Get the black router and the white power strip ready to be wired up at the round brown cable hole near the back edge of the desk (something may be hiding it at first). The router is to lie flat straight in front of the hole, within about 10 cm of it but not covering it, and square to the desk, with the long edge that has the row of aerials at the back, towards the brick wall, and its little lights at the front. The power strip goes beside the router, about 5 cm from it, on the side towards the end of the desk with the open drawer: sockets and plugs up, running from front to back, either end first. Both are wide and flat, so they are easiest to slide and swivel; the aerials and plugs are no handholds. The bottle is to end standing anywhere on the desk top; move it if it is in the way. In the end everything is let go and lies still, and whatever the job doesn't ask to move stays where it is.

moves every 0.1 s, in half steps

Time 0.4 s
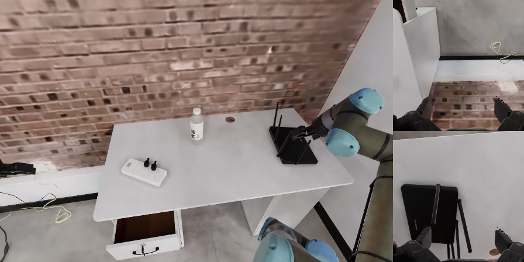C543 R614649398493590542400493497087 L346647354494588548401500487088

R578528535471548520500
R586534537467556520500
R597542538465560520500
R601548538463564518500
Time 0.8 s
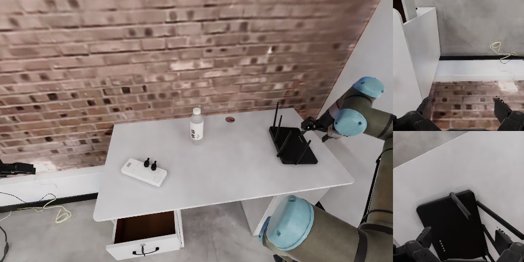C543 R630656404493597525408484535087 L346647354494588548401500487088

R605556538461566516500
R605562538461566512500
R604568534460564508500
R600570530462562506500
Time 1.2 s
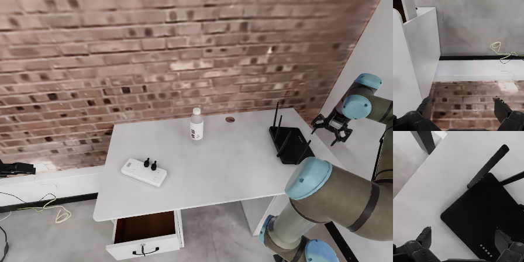C543 R649667411491600503431491572087 L346647354494588548401500487088

R594568524464558504500
R583566521468552500500
R571560516472544498500
R559552512476536497500
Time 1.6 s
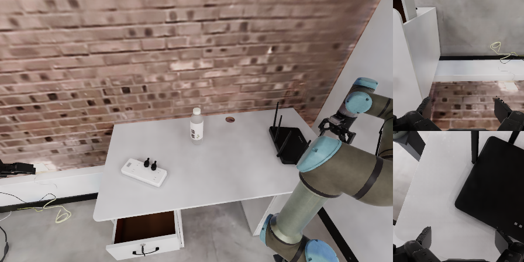C543 R664679414489599487458508590087 L346647354494588548401500487088

R545540509482526499500
R528526504488516499500
R512512501496506500500
R504502500
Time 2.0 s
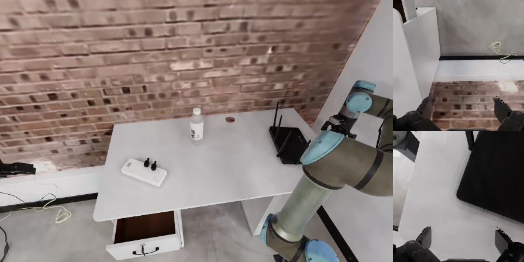C543 R669683415488598481466514593087 L346647354494588548401500487088

hold
hold
hold
R496510504504508498460
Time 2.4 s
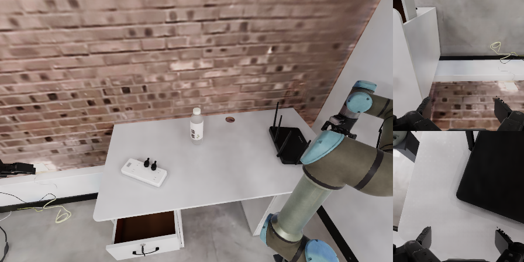C543 R669683415488598482467513593087 L346647354494588548401500487088

R492522506508516496460
R488528507510522493460
R490528507510522493460
R490526507510522493460
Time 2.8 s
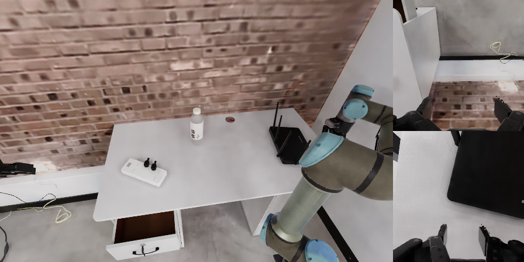C543 R667688417490599489479509597041 L346647354494588548401500487088

R488528507512524493460
R488526507512522493466
R488528507510522493483
R490528507508518496492
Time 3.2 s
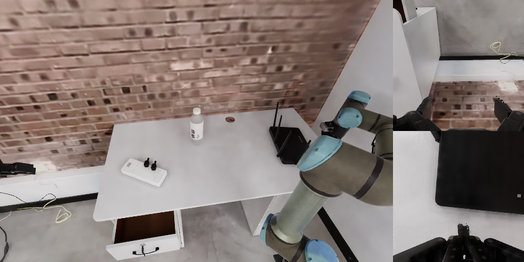C543 R665694418493600496493503600001 L346647354494588548401500487088

R490530507506516496500
R492530504506510498500
R494530502504506498500
R494528500
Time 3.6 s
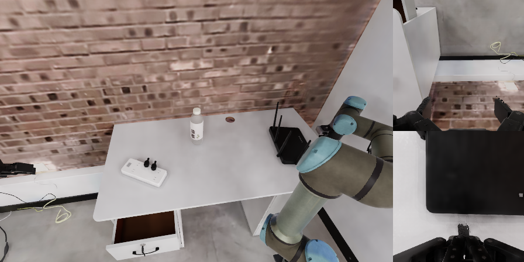C543 R664699419494600500500500600001 L346647354494588548401500487088

R496530500
R488524501
R480520499
R478508499
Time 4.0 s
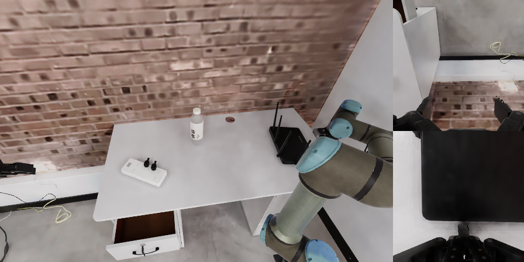C543 R662703419494600500500500600001 L346647354494588548401500487088

R482502499
R484498499500502500500
R484500497500506500500
R482500497500506500500
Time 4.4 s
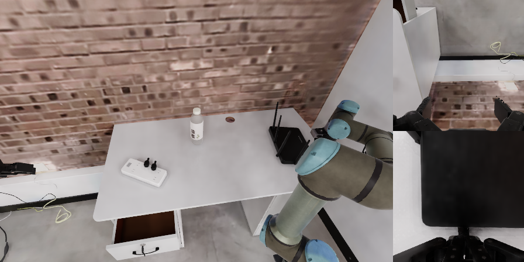C543 R659703418495600500502500600001 L346647354494588548401500487088

R482502497500506500500
R482502497500506500500
R482502495500506500500
R482500497500506500500
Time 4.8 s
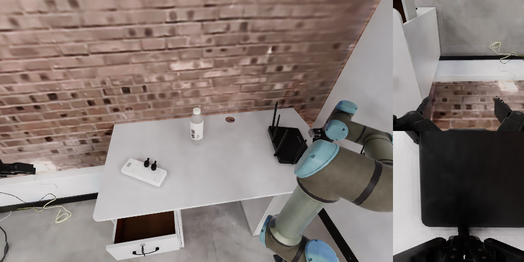C543 R657703418495600500506500600001 L346647354494588548401500487088

R482500497500506500500
R482500497500506502500
R480502495500506502500
R482502497500506500500
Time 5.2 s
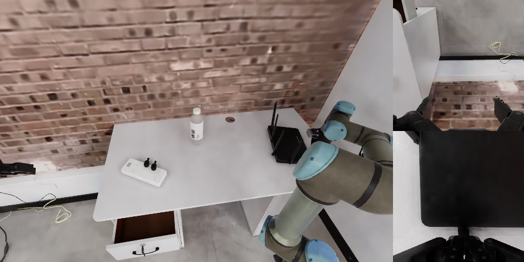C543 R654703417495600501510500600001 L346647354494588548401500487088

R482502497500506500500
R482500497500506500500
R480500497500506502500
R480500497500506500500
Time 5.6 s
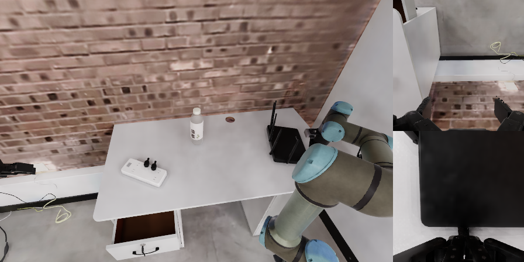C543 R651703417495600501514500599001 L346647354494588548401500487088

R482502497500506500500
R482502497498506500500
R482502499498506502500
R480500499500506502500
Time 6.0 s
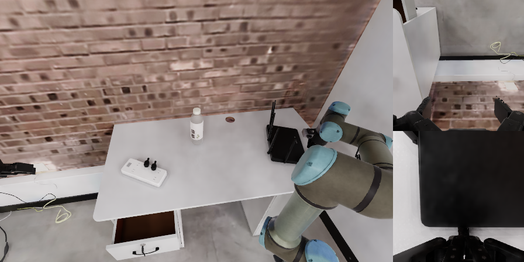C543 R648703416495600501518500598001 L346647354494588548401500487088

R482500499500506500500
R480500499500506500500
R482502499500506500500
R482502499500506500500
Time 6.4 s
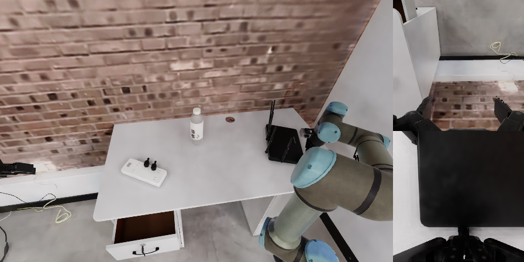C543 R646703416495600501522500598001 L346647354494588548401500487088

R482502499500506500500
R482500499500506500500
R482500497500506502500
R482500499500506502500
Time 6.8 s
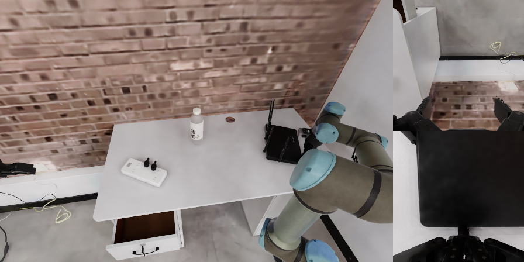C543 R643703416495600501525500597001 L346647354494588548401500487088

R480502499500506502500
R480502499500506500500
R480500499500506500500
R482500501500506500500
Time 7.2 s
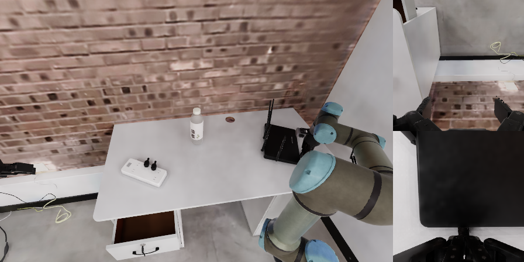C543 R640703416495600502529500596001 L346647354494588548401500487088

R482500501500506500500
R482502501500506500500
R482502499500506500500
R482502499500506500500
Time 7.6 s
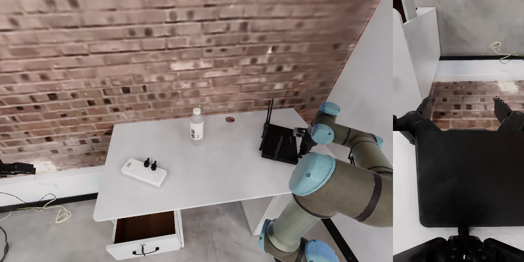C543 R637703416496600502533500594001 L346647354494588548401500487088

R480500501500506502500
R482500501500506502500
R482500501500506502500
R482500501500506500500
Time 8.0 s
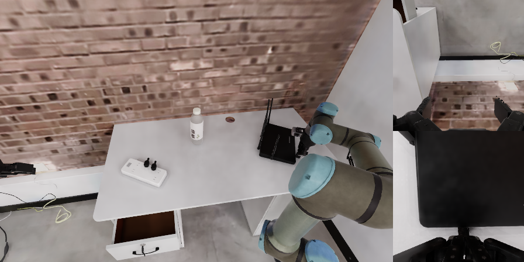C543 R635703416495600502537500593001 L346647354494588548401500487088

R480502501500506500500
R480502501500506500500
R500500500500500500500
hold
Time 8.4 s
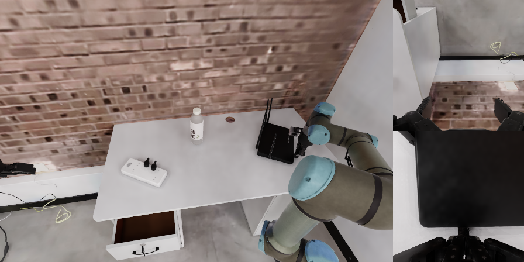C543 R633703416495600502539500592001 L346647354494588548401500487088

R508498500
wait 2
R498500498
R496500492500496500500
R495500490
R496500492
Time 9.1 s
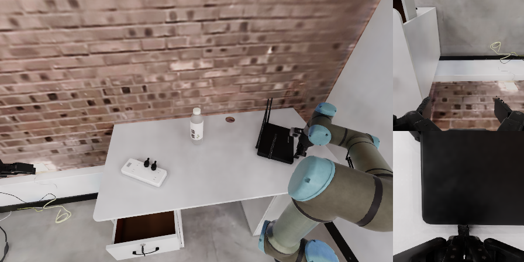C543 R633703415495600502536500593001 L346647354494588548401500487088

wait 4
R498500500
R494500502
R490500503
R486500503500502500500
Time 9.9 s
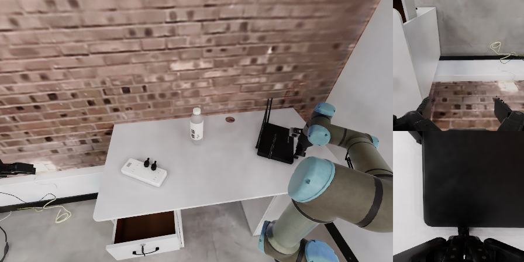C543 R632703415495600502537500593001 L346647354494588548401500487088

R486500503500504500500
R484500503500506500500
R486502503
R486502503500504500500
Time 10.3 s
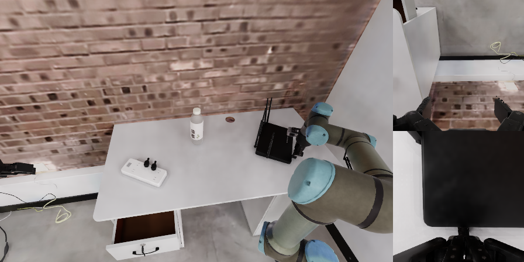C543 R630703415496600502539500592001 L346647354494588548401500487088

R486502503500504502500
R486500503500506502500
R486500503
R486500503500504500500
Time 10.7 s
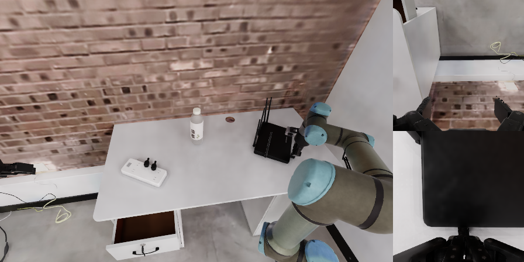C543 R628703416495600502542500591001 L346647354494588548401500487088

R486500503500504500500
R486500503500506500500
R486500503
R486500503500506500500
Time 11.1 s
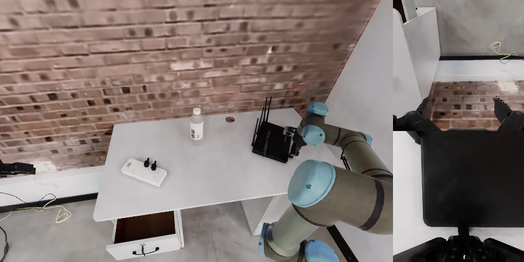C543 R625703416496600502545500589001 L346647354494588548401500487088

R486502503
R486502503500506500500
R486502503
R486500505500504502500
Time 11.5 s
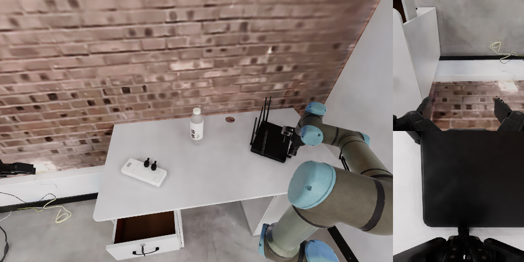C543 R623703416496600502548500588001 L346647354494588548401500487088

R486500505500504502500
R486500505500506500500
R486502503
R486502505500504500500
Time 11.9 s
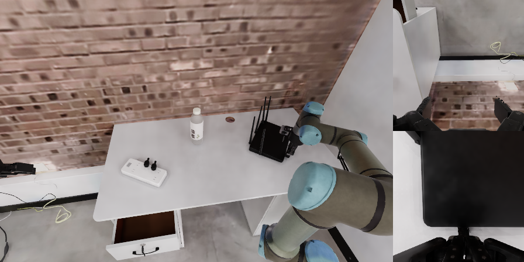C543 R621703417496600502550500587001 L346647354494588548401500487088

R486502505500504502500
R486500505500506502500
R488500505
R488500505500504500500
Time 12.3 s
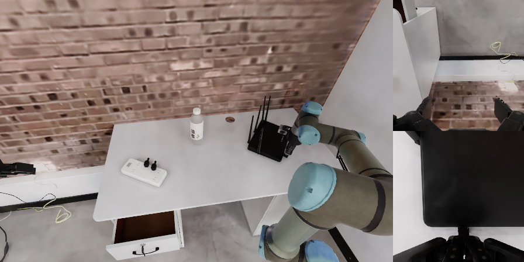C543 R619703417496600502553500585001 L346647354494588548401500487088

R486502505500504500500
R486500505502506500500
R486500505
R486500505500506500500
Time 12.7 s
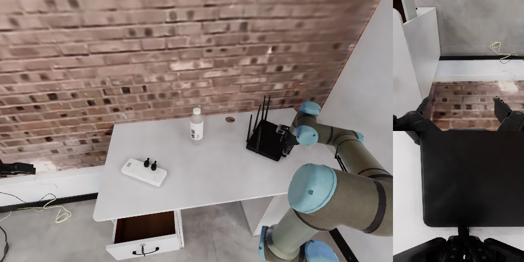C543 R617703418496600503555500583001 L346647354494588548401500487088

R486502505
R488502507500506500500
R488502505
R486500507500506502500
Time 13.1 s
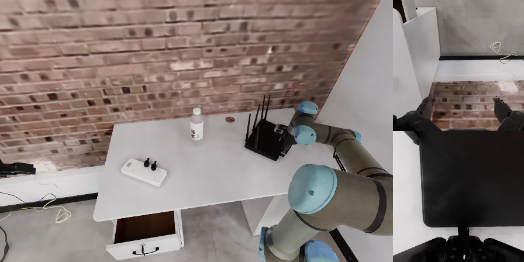C543 R615703419496600503558500581001 L346647354494588548401500487088

R486502505
R486500505500506500500
R488502505
R500500500500500500500
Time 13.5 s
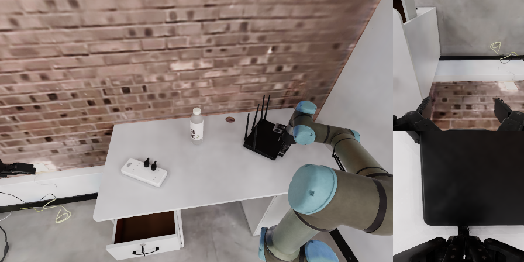C543 R613703419496600503560500580001 L346647354494588548401500487088

hold
R506500498
hold
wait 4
R500502498500496500500
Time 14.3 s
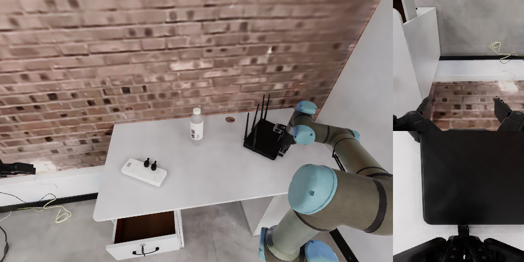C543 R614703419496600503559500581001 L346647354494588548401500487088

hold
hold
hold
hold
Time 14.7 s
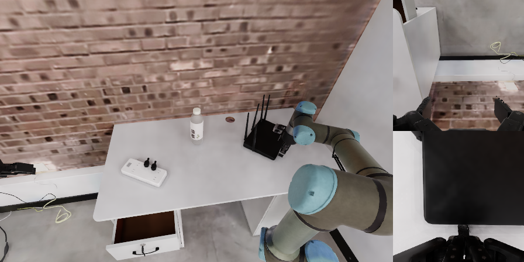C543 R614703419496600503558500581001 L346647354494588548401500487088

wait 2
R496500502
R494500502
R490500505
R488500507500504500500
R486500507
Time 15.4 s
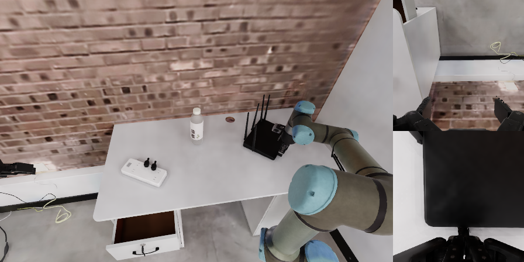C543 R612703419496600503559500581001 L346647354494588548401500487088

R486500505500506500500
R486502505
R486502505500506500500
R486502505
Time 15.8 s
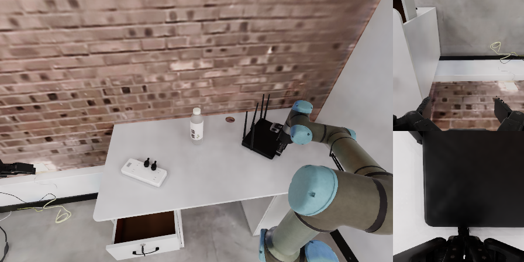C543 R610703420496600503562500579001 L346647354494588548401500487088

R486500505500506502500
R486500505
R486502505500504500500
R486502505498504500500
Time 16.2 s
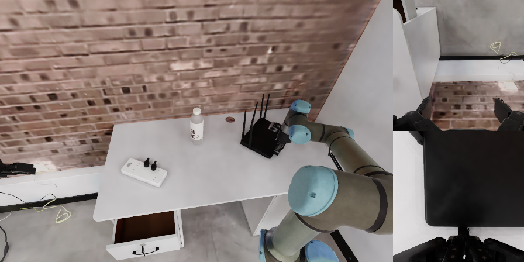C543 R608703421496600504564500577001 L346647354494588548401500487088

R488502507500506500500
R488502505
R486502505500504500500
R486502505498504500500
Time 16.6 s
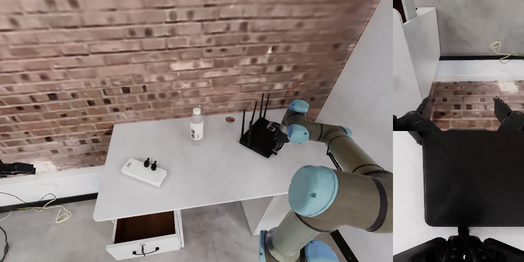C543 R606703422496600504566500575001 L346647354494588548401500487088

R486502505498506500500
R488502505
R486502505500504500500
R486502507500504500500
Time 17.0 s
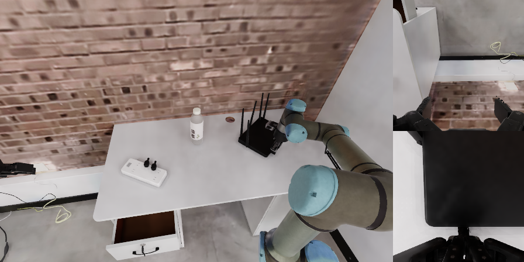C543 R605703423497600504568500573001 L346647354494588548401500487088

R486502507500506500500
R486502507
R486502507500504502500
R500500500500500500500
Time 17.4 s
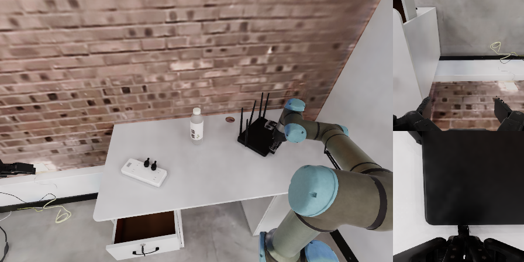C543 R603702424497600504570500571001 L346647354494588548401500487088

R500500500
R510498495
hold
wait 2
R500504500494500506500
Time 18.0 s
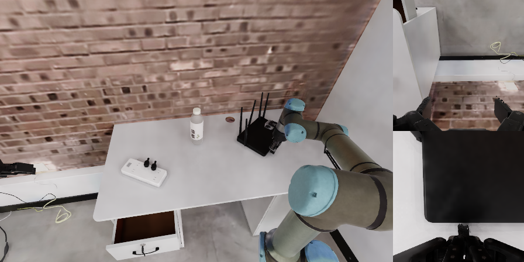C543 R604702423497600504570500571001 L346647354494588548401500487088

R502506502481498519500
R502504506472498532500
R502500506474498530500
R500498504487500517500
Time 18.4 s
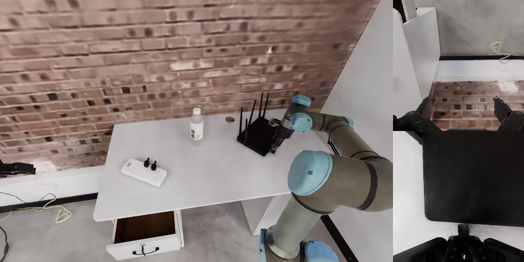C543 R604703424481598489568521571001 L346647354494588548401500487088

R500500502496500504500
hold
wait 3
R496502502491500511500
R494502506479500519500
